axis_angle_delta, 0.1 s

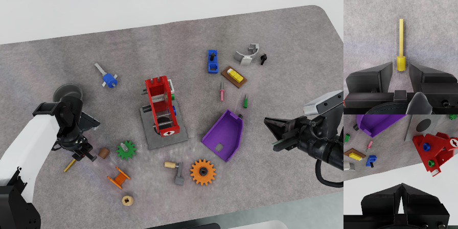R 308 -252 262, 70 42 -58, -25 91 34, 0. L 377 271 19, -14 14 -98, 73 68 0, 26. Camera 162 1 748, 38 -6 -92, -16 -99 0

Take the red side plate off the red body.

right position: 0.0 0.0 0.0; rotation: 0.68 -0.18 0.71 0.1
left position: 0.2 -0.3 2.1; rotation: 0.71 -0.70 -0.09 0.2; gripper: 2.7
